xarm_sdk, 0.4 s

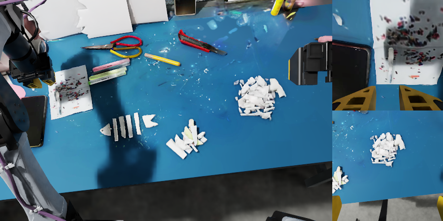R 277 -273 316, 47 2 -89, 1 -100 -2, 93. L 393 369 90, -3 0 -100, 30 -95 0, 19. Camera 0 -5 719, 44 4 -90, 2 -100 -3
right.set_servo_cartesian([276.6, -272.5, 316.2, -178.8, -27.7, -0.1])
right.set_gripper_position(850)
left.set_servo_cartesian([393.4, 368.6, 90.1, -179.8, 1.5, 17.4])
left.set_gripper_position(172)

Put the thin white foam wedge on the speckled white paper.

right.set_servo_cartesian([276.6, -272.5, 316.3, -178.8, -27.7, -0.1])
left.set_servo_cartesian([375.9, 294.3, 87.5, -179.5, 1.3, 14.8])
left.set_gripper_position(174)
